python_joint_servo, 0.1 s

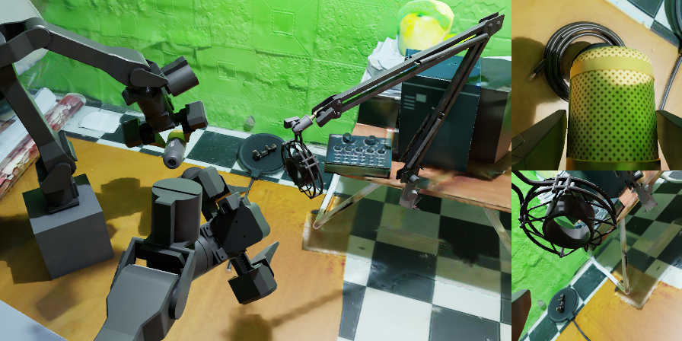R joints 46 38 32 -14 21 48, 237 -145 379, 87 38 -31, 12 -77 -63, 85. L joints -4 78 43 -37 -13 -74, 274 321 197, 31 21 -93, 91 -33 23, 45. Camera -22 -620 927, 36 67 -64, 88 -47 0
right.servo_j([0.795, 0.656, 0.566, -0.248, 0.361, 0.841])
right.gripper.move(0.085)
left.servo_j([-0.066, 1.361, 0.746, -0.647, -0.225, -1.283])
left.gripper.move(0.045)

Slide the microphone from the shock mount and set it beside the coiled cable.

right.gripper.move(0.086)
left.servo_j([0.043, 1.447, 0.659, -0.617, -0.330, -1.251])
left.gripper.move(0.000)
